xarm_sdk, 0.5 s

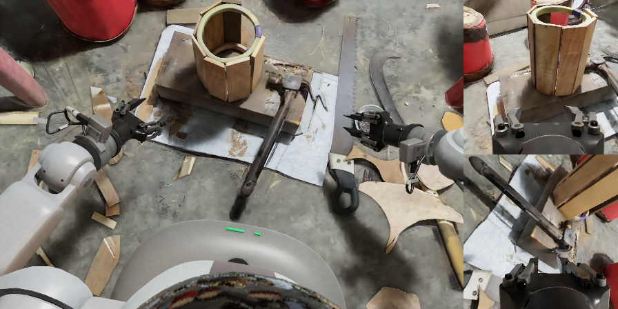R 505 -181 235, 31 63 -71, 78 26 57, 30. L 429 275 264, 72 -27 -64, -35 -94 1, 70. Camera 118 19 1265, 23 5 -97, 22 -98 0
right.set_servo_cartesian([505.1, -181.2, 234.6, 141.2, -23.8, 126.7])
right.set_gripper_position(262)
left.set_servo_cartesian([428.8, 275.5, 264.5, 179.5, -50.1, -20.3])
left.set_gripper_position(612)

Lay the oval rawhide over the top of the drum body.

right.set_servo_cartesian([488.8, -241.2, 195.3, 137.4, -22.2, 118.1])
right.set_gripper_position(249)
left.set_servo_cartesian([429.5, 275.4, 265.0, 179.5, -50.2, -20.4])
left.set_gripper_position(619)
